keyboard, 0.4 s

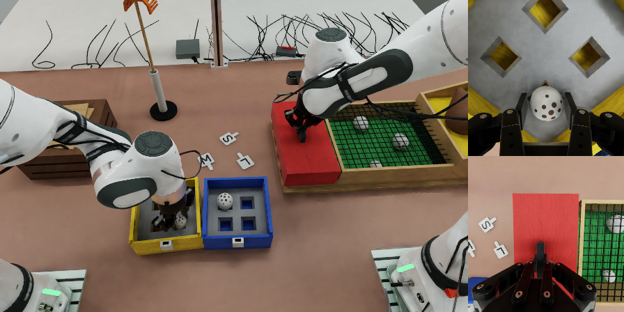R 217 733 658, -1 100 6, 100 1 5, 17. L -160 796 367, 0 100 0, 62 0 79, 45. Camera 869, 0 80 60, 100 0 0

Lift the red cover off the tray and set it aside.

R> d25 r44 w59 q20 x17 L> r4 x1
